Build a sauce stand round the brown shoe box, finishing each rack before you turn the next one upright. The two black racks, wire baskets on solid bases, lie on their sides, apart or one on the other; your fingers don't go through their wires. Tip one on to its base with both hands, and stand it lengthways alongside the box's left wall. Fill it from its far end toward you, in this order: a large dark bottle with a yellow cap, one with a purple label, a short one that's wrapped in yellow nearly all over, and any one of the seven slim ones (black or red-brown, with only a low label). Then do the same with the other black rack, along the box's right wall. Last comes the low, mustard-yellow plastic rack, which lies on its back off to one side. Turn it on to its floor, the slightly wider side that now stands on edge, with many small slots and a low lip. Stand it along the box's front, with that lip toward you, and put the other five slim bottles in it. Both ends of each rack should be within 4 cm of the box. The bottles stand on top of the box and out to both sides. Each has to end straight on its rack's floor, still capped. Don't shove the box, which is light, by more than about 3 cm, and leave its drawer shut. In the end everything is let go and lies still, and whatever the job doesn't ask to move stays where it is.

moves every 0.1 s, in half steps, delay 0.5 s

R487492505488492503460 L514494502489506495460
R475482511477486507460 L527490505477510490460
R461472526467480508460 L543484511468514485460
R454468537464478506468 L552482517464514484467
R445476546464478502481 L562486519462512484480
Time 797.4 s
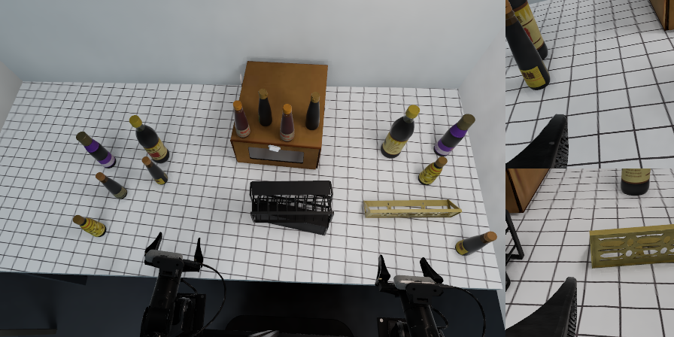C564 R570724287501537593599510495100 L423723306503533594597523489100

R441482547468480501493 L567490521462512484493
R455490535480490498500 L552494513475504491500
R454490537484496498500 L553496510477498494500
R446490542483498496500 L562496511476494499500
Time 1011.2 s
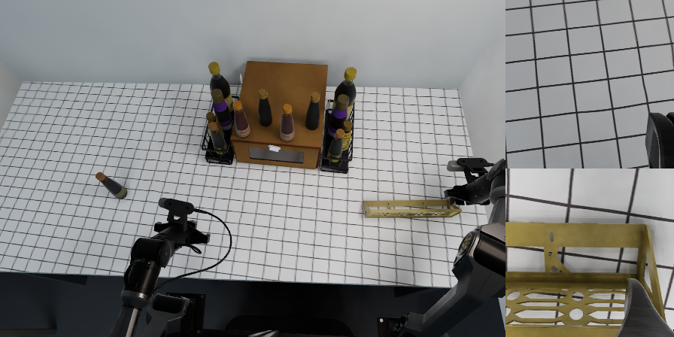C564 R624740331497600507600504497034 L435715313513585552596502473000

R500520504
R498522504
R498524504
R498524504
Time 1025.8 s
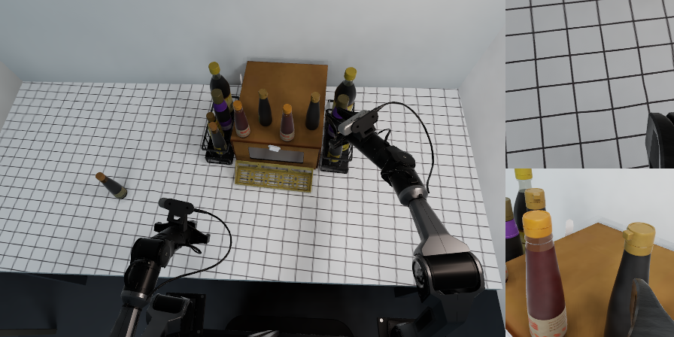C564 R532686376445519581583500557030 L435715313513585552596502473000

R498500500500498500540
R498500500500500500526
R500500498500500500507
hold
hold
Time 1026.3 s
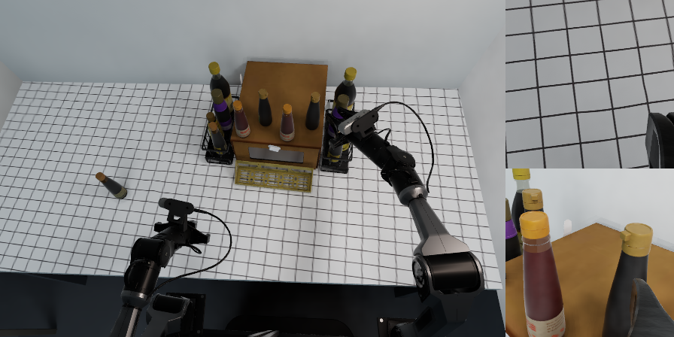C564 R532686377445519581583500556037 L435715313513585552596502473000

hold
R486502518
R470506535
R463510550
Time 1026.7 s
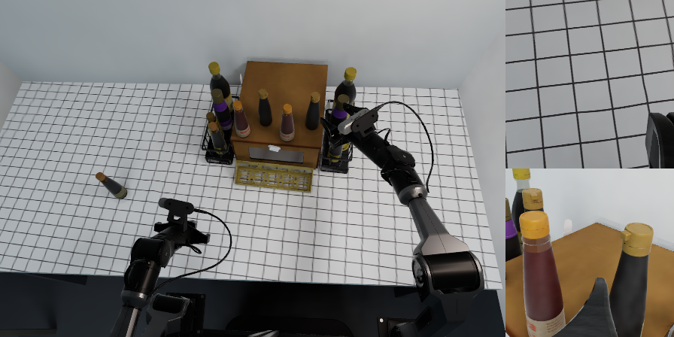C564 R532686377445520581583500556070 L435715313513585552596502473000

R463512550
R471512545
R485506530
R491504525
R490502523
R488502523
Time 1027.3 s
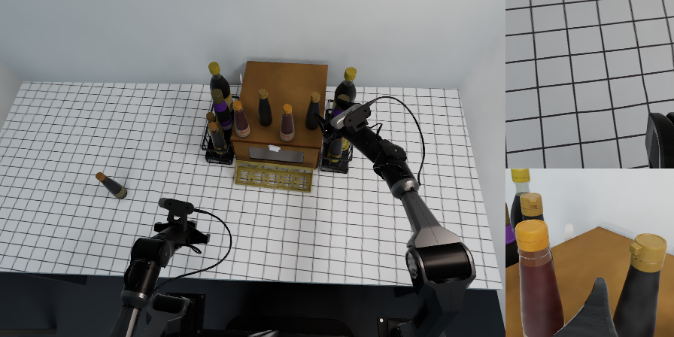C564 R527687382444519581582500557070 L435715313513585552596502473000

R490504521
R492504519
R492504517
R492504517
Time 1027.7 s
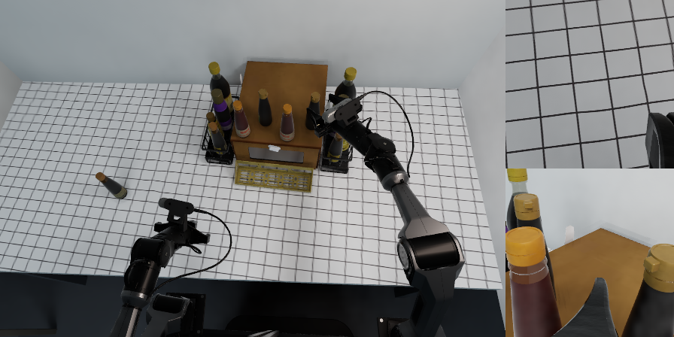C564 R524688387444519581582500557070 L435715313513585552596502473000

R494502515
R497502510
R501500506
R500500504
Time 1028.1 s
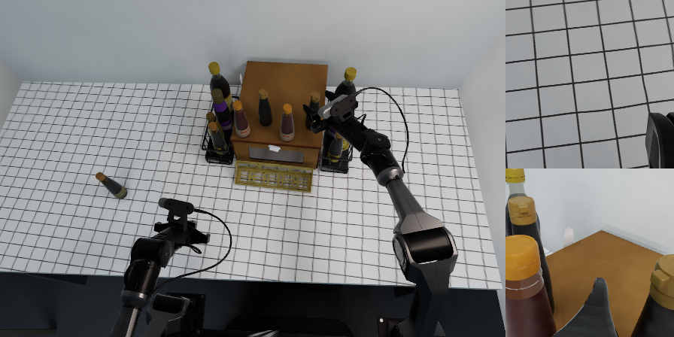C564 R522689390444519581582500557070 L435715313513585552596502473000

R502500504
hold
hold
hold
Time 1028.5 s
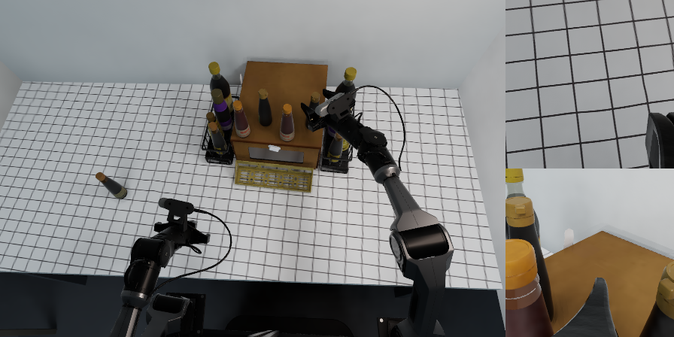C564 R520689392444520581582500557070 L435715313513585552596502473000

R500500500500500502460
R500500500500500502460
R500500500500500500460
R500500500500500500464
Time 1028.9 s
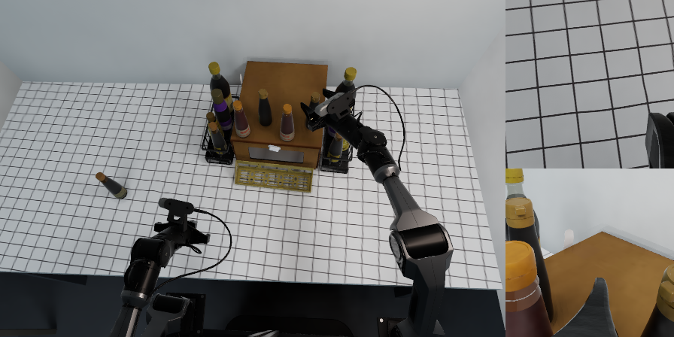C564 R520689392444520581582500557070 L435715313513585552596502473000

R500500500500500500476
R500500500500500500478
R500500500500500500478
R500500500500500500478
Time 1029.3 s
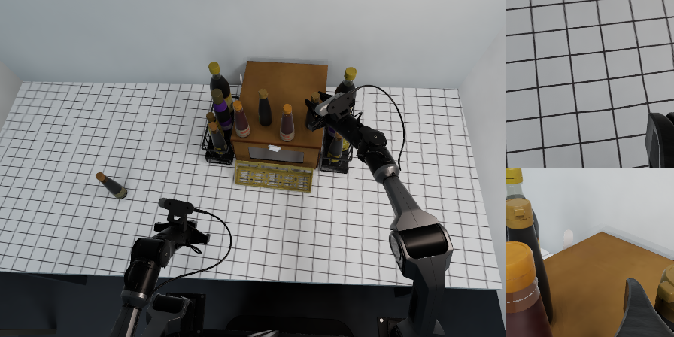C564 R520689392444519581582501557031 L435715313513585552596502473000

R499470494502500500490
R499442486504500502490
R494436464504498502490
R488434443506496501490
R484436423506496503490
R481446416508496503490
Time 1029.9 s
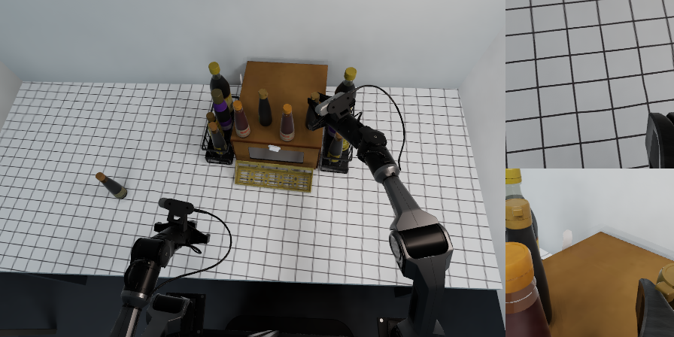C564 R520689392445520581583501556023 L435715313513585552596502473000

R483460413508498503490
R485470415508500503490
R489480417508502503490
R489488419508502503490
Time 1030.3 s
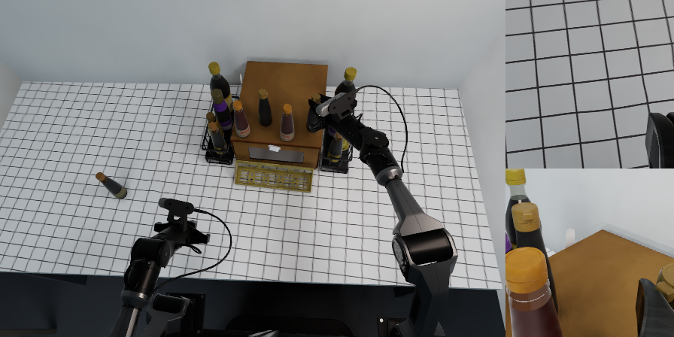C564 R520686388445522581583501556023 L435715313513585552596502473000

R488498425508504503490
R487506431508504503490
R484518443509506505490
R481524452509506505490
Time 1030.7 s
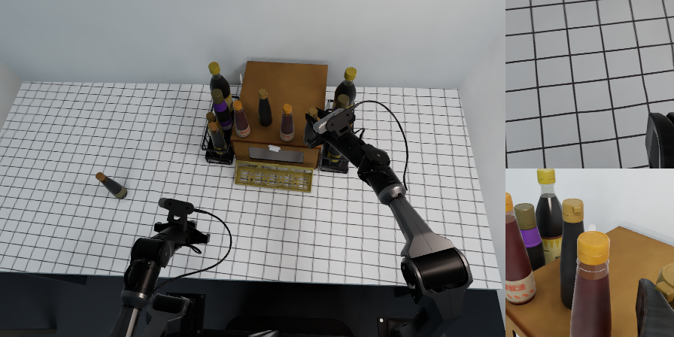C564 R517685375444522580582501557023 L435715313513585552596502473000

R480530466511506507490
R481530476513506507490
R487528489513506507490
R494530497513508505490
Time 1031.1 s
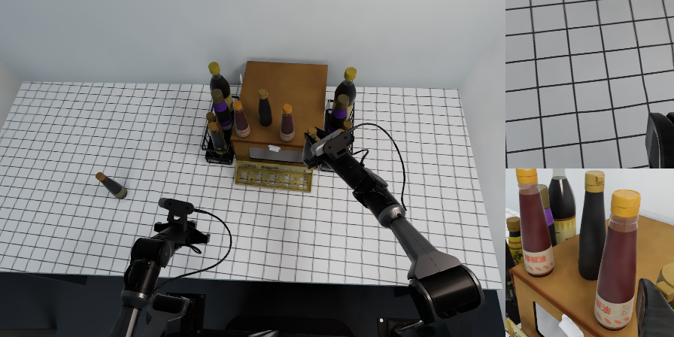C564 R516692364447523582584501554023 L435715313513585552596502473000

R496524500513508505490
R498502502513504505490
R498494504513502505490
R498490502513500505490
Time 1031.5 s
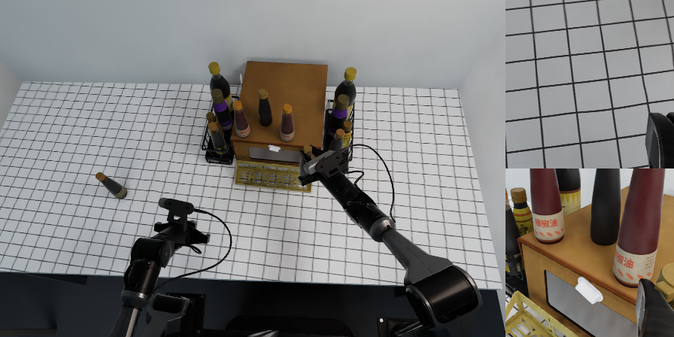C564 R513703357450525583586502551023 L435715313513585552596502473000

R496492502513500505490
R498492502513502505490
R496490502513502505490
R498486502513500505490
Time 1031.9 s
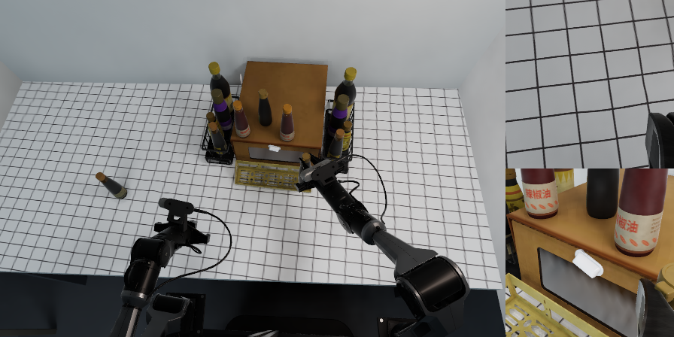C564 R513712357454526585588502547023 L435715313513585552596502473000

R498486502513500505490
R498486502512500503490
R496482502513500505490
R498476502513500505490
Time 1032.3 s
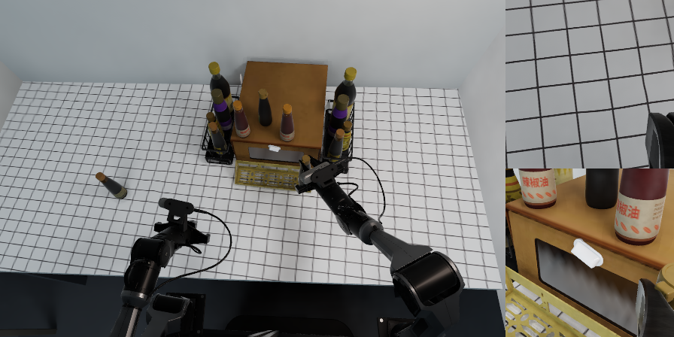C564 R513715357454526585588502547023 L435715313513585552596502473000

R496470502513500505490
R496468502513500505490
R498468502513500505490
R498468502513500505490
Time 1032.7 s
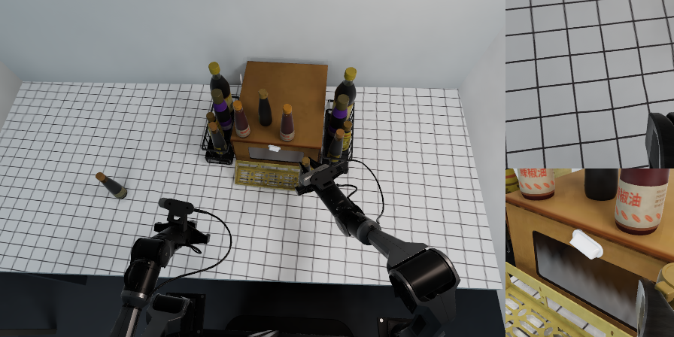C564 R513718357455526585589501546023 L435715313513585552596502473000

R498474502510498503490
R498480502506500503490
R498486500
R498490500
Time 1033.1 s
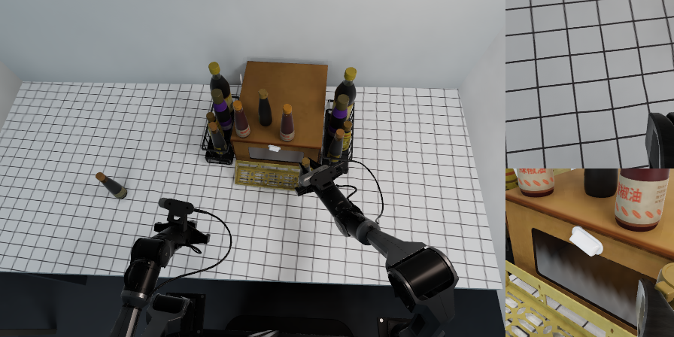C564 R513719357455526586589501546023 L435715313513585552596502473000

R500492500
R500492500
R500494500
R500496500
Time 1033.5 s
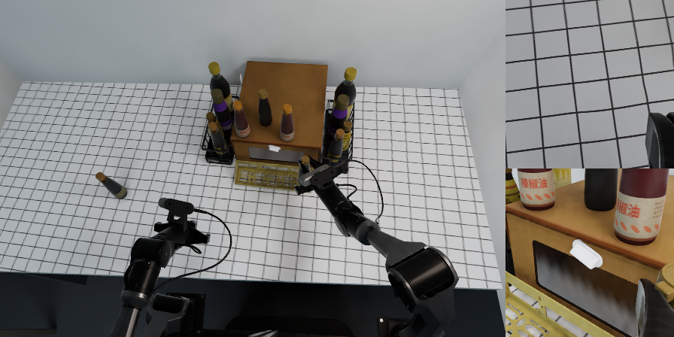C564 R513716357455522586589501546023 L435715313513585552596502473000

hold
hold
hold
R498516502
R499528506
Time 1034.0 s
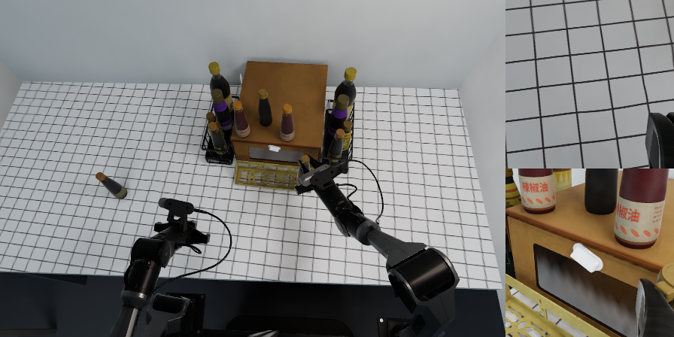C564 R513716357455521587589501546023 L435715313513585552596502473000

R499536506
R499544506
R500544504
R500540502
R502536502
R502538502
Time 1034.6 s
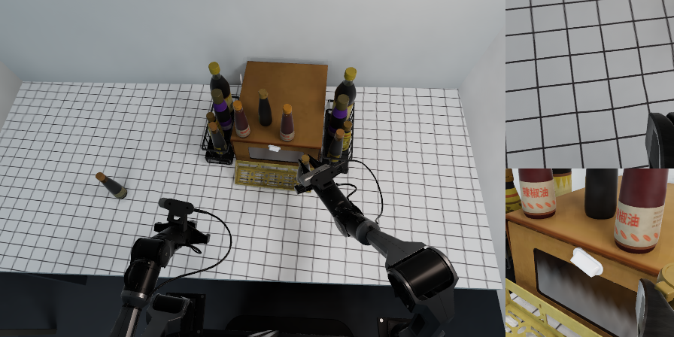C564 R512716358454519587589501546023 L435715313513585552596502473000

R502540500
R502536500
R502530500
R502524500
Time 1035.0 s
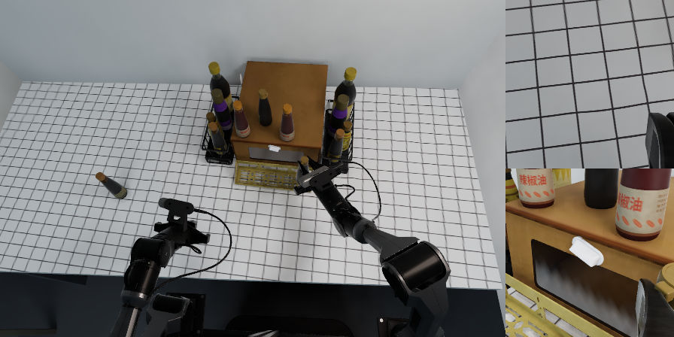C564 R512719358454519587589501546023 L435715313513585552596502473000

R502522498
R502522498
R502522498
R502518498
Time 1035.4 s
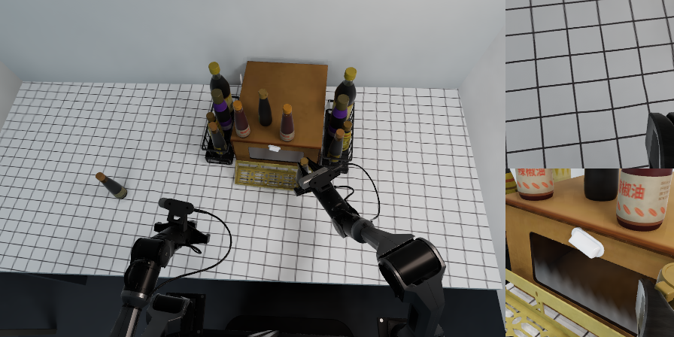C564 R512722359454519587589501546023 L435715313513585552596502473000

R502512500
R502510500
R502508500
R502508500
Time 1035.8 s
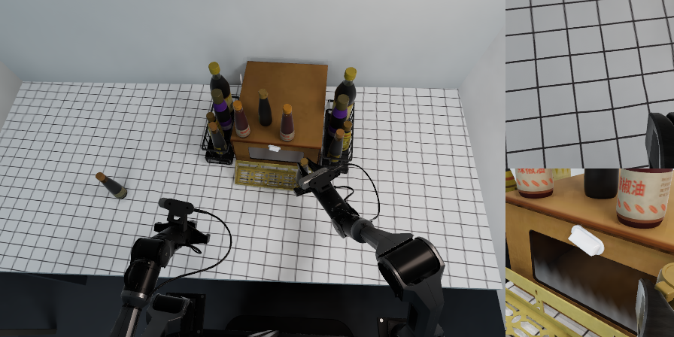C564 R512723359454519587589501546023 L435715313513585552596502473000

R502508500
R502508500
R502508500
R502506500
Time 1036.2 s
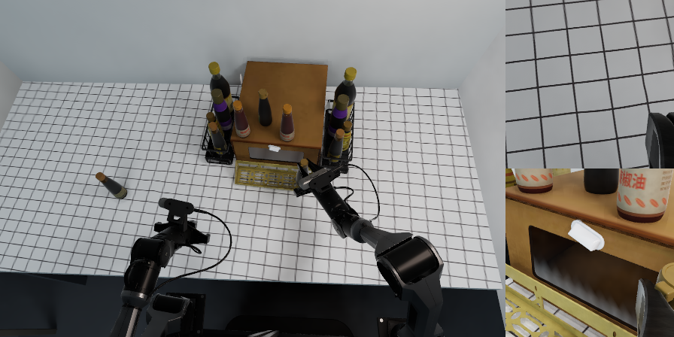C564 R512724359454519587589501546023 L435715313513585552596502473000

R502506500
R502506500
R502506500
R502506500
R502506500
R500504500
R500504498
R500504498
R500504500
R500504500
R500504498
R500504498500500498528 L514488517502504498540
R500504500500500498528 L528474533506508495540
R510500479500500498523 L543458548509512493540
R520488458 L554454557511516493540
R530478440502500500500 L559452558511516491526
R533460436504502502500 L559454558511514491511
R540454437500504500500 L560454556511514491500
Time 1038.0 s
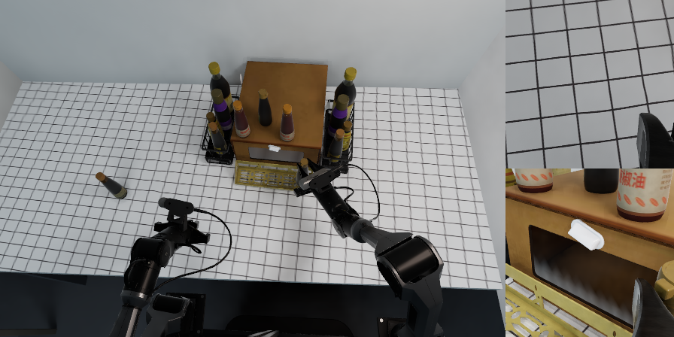C564 R512724358454520587589501546037 L435714313513584552596502473020

R546456439494508499500 L560454556509514491500
R552464440485510496500 L562454556509514493500
R556474440479512494500 L563454558509514493500
R556480438475512495500 L563456558509512493500
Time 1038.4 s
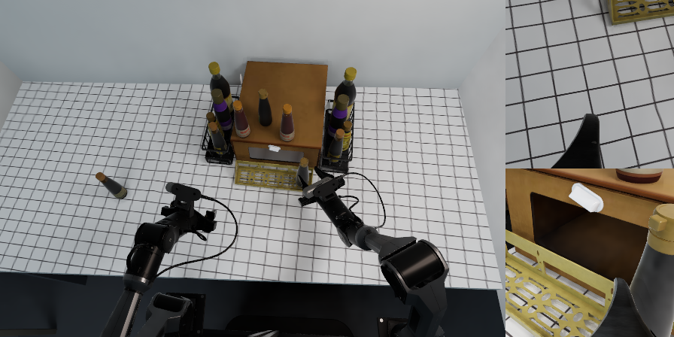C564 R516728351455526585589501546050 L442708322520581555594500466068

R556482438473512495500 L560456556509512493500
R554482438471512493500 L562456556511512493500
R553482436471510493500 L562456556511512493500
R553482436473508495500 L562456556511512493500
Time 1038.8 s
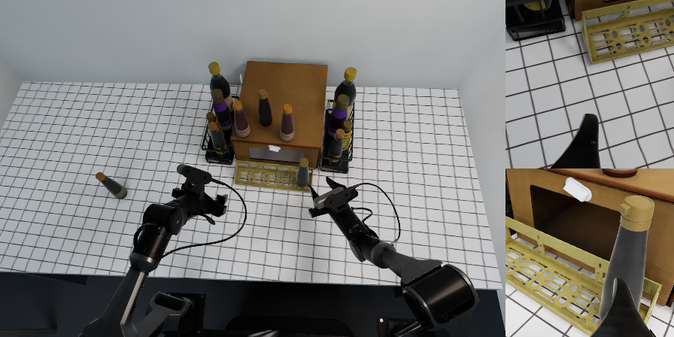C564 R523723340459533585590501543050 L451702331526579556591499459069

R553484434473508495500 L562454556511512493500
R553482436475508495500 L562454554511512493500
R553482436477508492500 L564454553511514493500
R556482438477508492500 L564456553511514493500
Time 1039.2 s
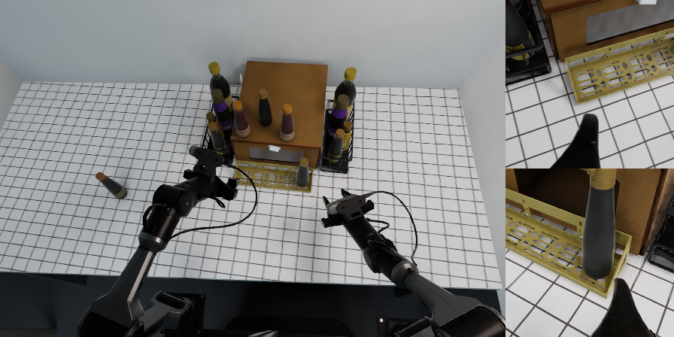C564 R532722330466549581593504536050 L460695340532575558588499453069

R558480439479508490500 L564458553511514493500
R556476442479508490500 L564460551511514493500
R554474444481510492500 L564462549513516493500
R534476464489506495500 L546474531509512493500
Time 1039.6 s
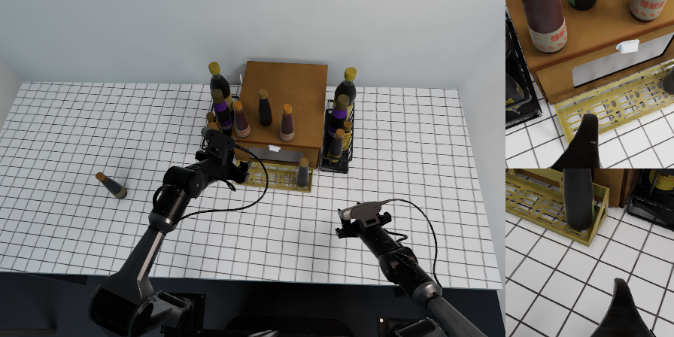C564 R541720319472563573595505531050 L469689349537571560585499448069

R531478467489506495500 L543478530507510493500
R529476469492506497500 L543478530509508493500
R529476469492506497500 L546476531510510495500
R520478478 L534482520508508495500
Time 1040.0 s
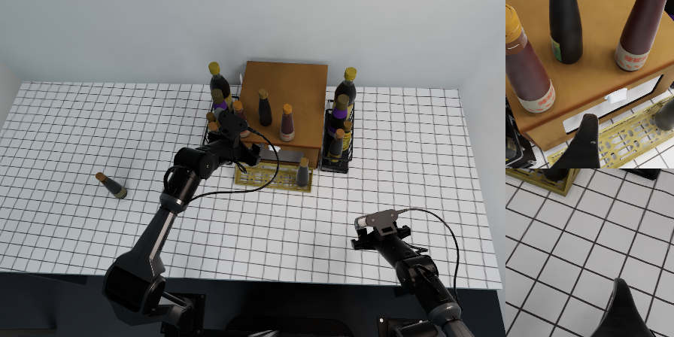C564 R551719309480575563597504525050 L478683359544566561581500442069

R512478483496502498500 L530488517506506495500
R510478485498502498500 L526494515504504496500
R510478485498502498500 L528494517504504496500
R510480485500502498500 L526494515504504496500
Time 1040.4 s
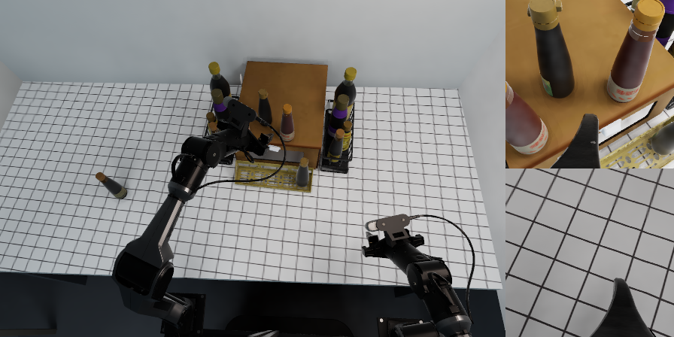C564 R557718302485581556598503520050 L484680365548562562578501438069

R511480487500502500500 L524492514506504495500
R509480489502502500500 L521492512506502495500
R509480489502502498500 L521492512506502495500
R505480491502502500500 L521492510504502496500
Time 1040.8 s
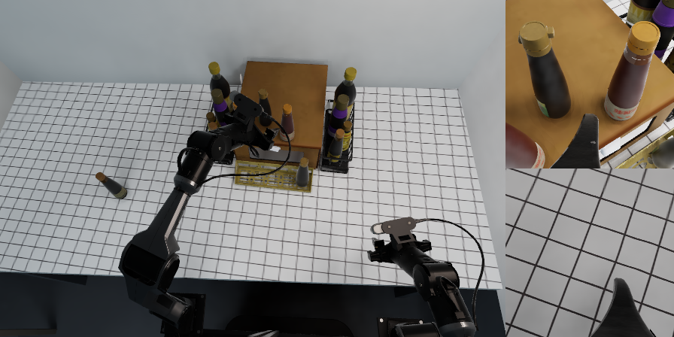C564 R560718298487585551598504518050 L488680368550561562577502436069

R504480498 L517492506
R504482502 L512492503
R500482504506500499500 L510492501
R501482506508498499500 L510490501
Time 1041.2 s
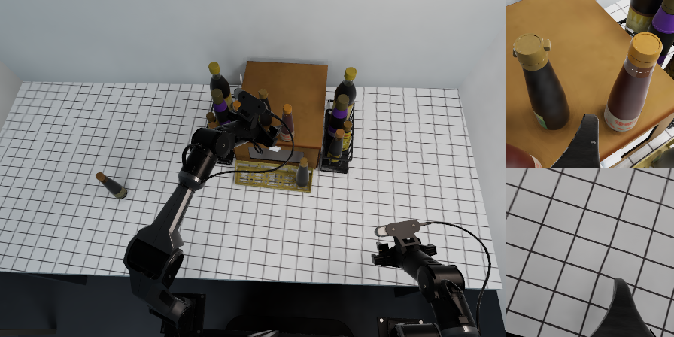C564 R562717295489587548598503517050 L490680370551560562576502435069

R499482506508498499500 L510490501
R499482506508498501500 L510492499
R498484504 L508494499
R498490504 L506496499
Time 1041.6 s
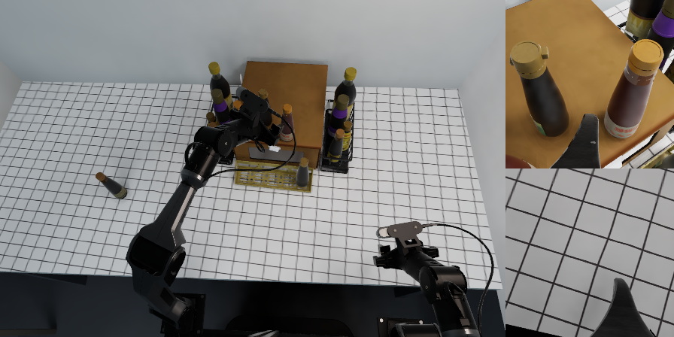C564 R563717294489588547599503516050 L491681371552559562576502435069

R498496502
hold
hold
hold
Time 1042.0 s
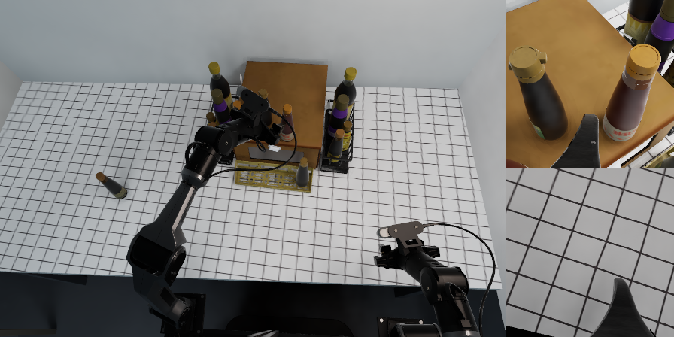C564 R563716294489587548599503517050 L492680372552558562575502434069

L514512515
L527526529
L536536538
L534538539
L528532533
L514518523
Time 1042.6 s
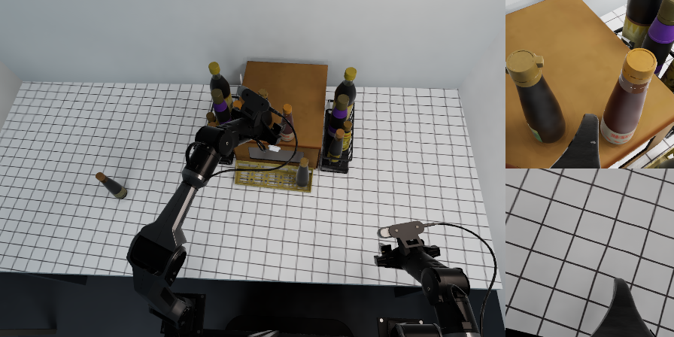C564 R562715295489586549598503517050 L493680372553558562575502434069

L510514519
L508510517
L508512517
L508512515
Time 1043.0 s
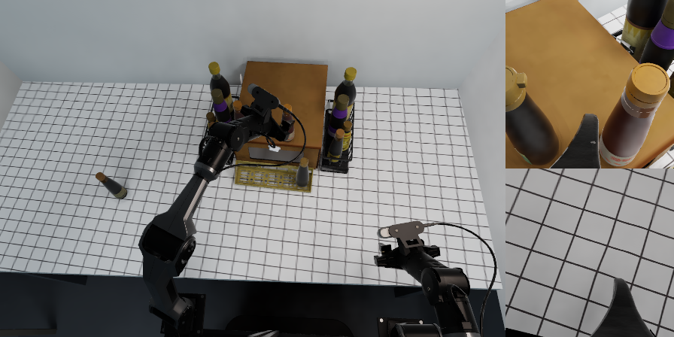C564 R562715295489586549598503517050 L499685377554558561575501434069

L507510513
L507510513
L505510513
L503508512
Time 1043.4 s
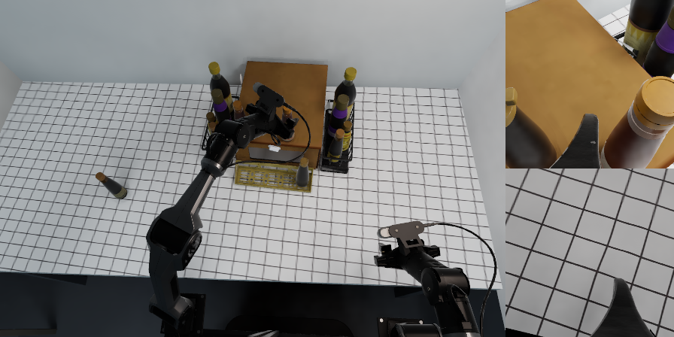C564 R562715295489586549598503517050 L501688380554558562575501434069

L501506508
L498502504
hold
L496498502
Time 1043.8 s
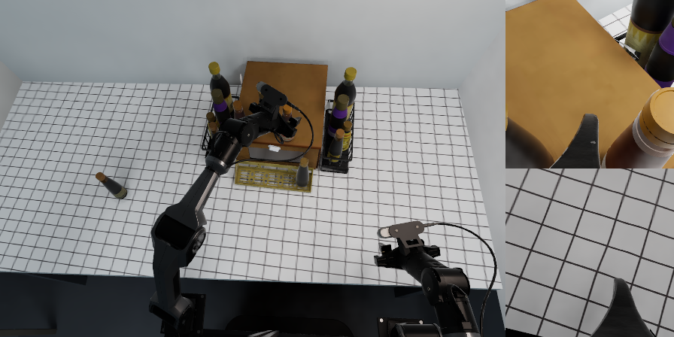C564 R562715295489586549598503517050 L503690382554558561575501434069

L496498502
L496498502
hold
hold
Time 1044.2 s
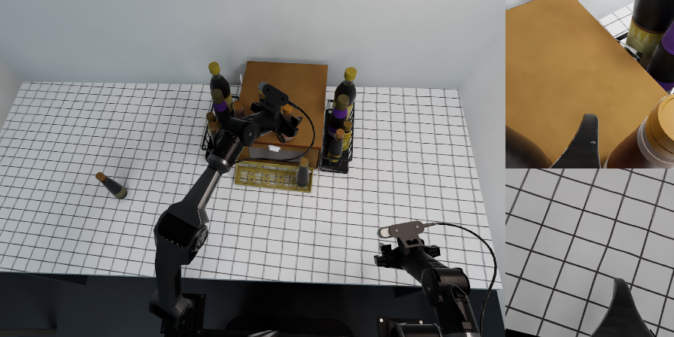C564 R562715295489586549599503517050 L504691383554558561575501434069

hold
L500502500500500500460
L500502500500500500460
L500502500500500500460
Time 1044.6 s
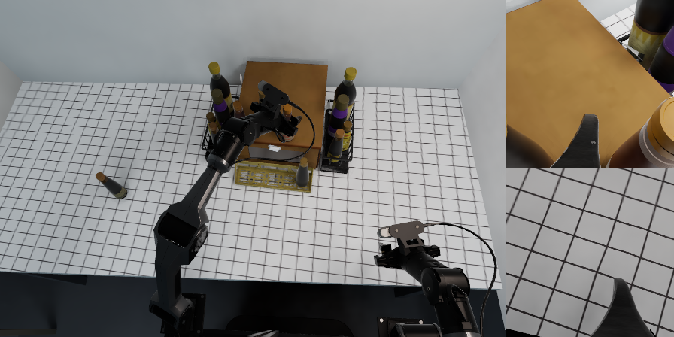C564 R562715295489586549599503517050 L504691384553558562575502434069

L500502500500500500463
L500502500500500500474
L500502500500500500475
L500502500500500500475
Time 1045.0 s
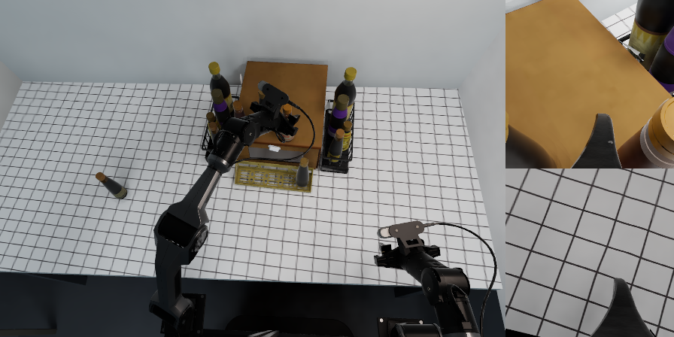C564 R562715295489586549599503517050 L504691384553558562575502434046

L497472492502502500490
L497444486504504498490
L498442464502512500490
L500442446504518498490
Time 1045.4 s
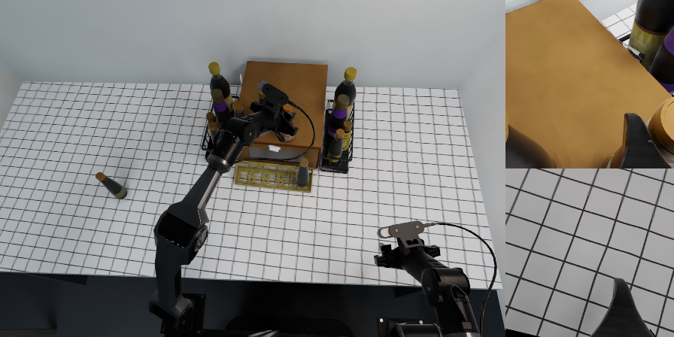C564 R562715295489586549599503517050 L504691384553558562575502434026

L500458428504524496490
L501472417505526493490
L497494420505522493490
L492508428507518493490
L492522443507514493490
L491530455508514495490
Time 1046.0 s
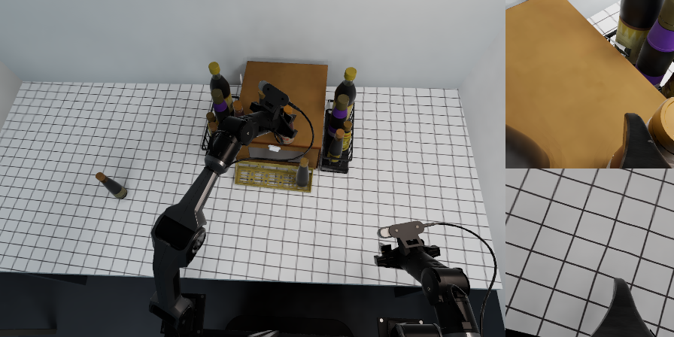C564 R562715295489586549599503517050 L504687378556560558571502429026

L495540468506514495490
L498548480506514495490
L501548492506514495490
L504542500506512495490
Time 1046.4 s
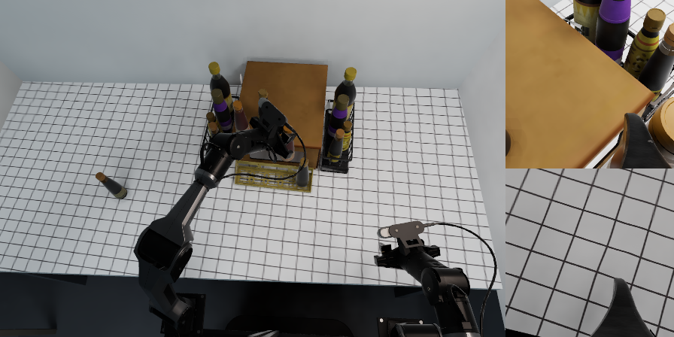C564 R562715295489586549599503517050 L503691365563560549561501421026

L504536504504510496490
L503518506504504496490
L503512506504502496490
L503510506503502494490
